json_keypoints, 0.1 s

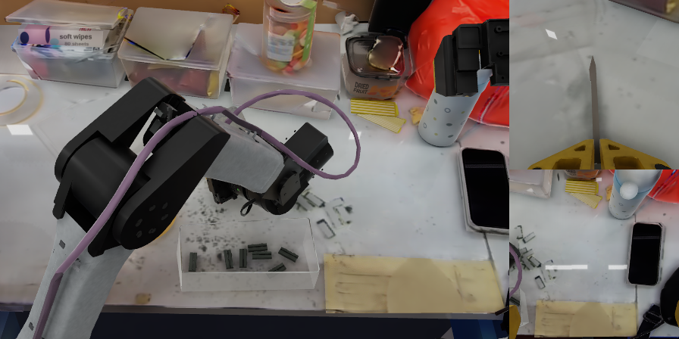R 275 -273 313, 49 0 -87, 1 -100 1, 94. L 387 45 14, 68 53 -50, 56 -82 -11, 3. Camera -119 -1 707, 58 -2 -82, -2 -100 2
{"right": {"points": [216.5, -273.0, 417.6, 274.6, -216.1, 312.4, 276.1, -330.5, 313.7]}, "left": {"points": [304.9, -18.7, 74.5, 393.2, 35.6, 12.9, 380.3, 54.6, 15.5]}}

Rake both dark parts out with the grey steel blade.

{"right": {"points": [216.5, -273.0, 417.7, 274.5, -216.1, 312.5, 276.1, -330.5, 313.7]}, "left": {"points": [304.7, -4.8, 103.7, 402.6, 22.9, 39.3, 395.7, 41.7, 40.0]}}
